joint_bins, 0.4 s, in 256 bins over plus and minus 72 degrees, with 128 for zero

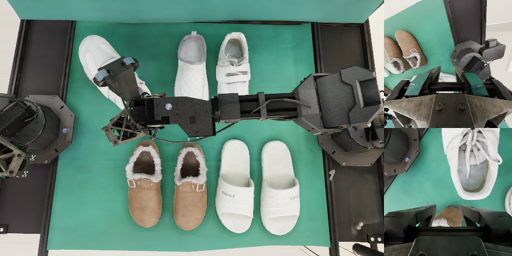R joints 4 40 -41 -10 68 60, -9 154 173, 14 40 -91, 60 -76 -24, 37. L joints -46 -43 36 0 97 62, -100 364 248, 1 -1 -100, 32 95 0, 37. Camera -149 10 767, 21 0 -98, 1 -100 0

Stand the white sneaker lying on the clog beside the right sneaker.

126 126 142 118 108 117 140 128 128 128 128 128 128 140
